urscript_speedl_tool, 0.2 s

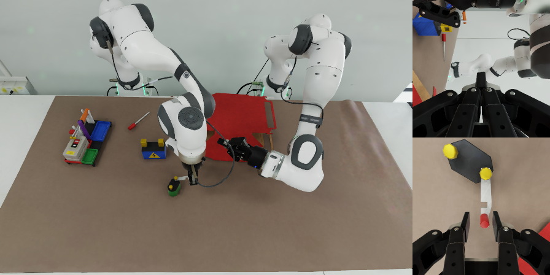R -16 825 428, 1 100 0, -13 0 99, 35. L 85 703 510, -89 0 46, 0 -100 -1, 1. Camera 891, 3 80 60, 100 -4 0

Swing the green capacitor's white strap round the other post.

speedl(in_tool([0.000, 0.000, 0.000, 0.00, 0.00, 0.00]), a=5) # right
rq_move(163) # right
speedl(in_tool([0.000, 0.000, 0.000, 0.00, 0.00, 0.00]), a=5) # left
rq_move(253) # left
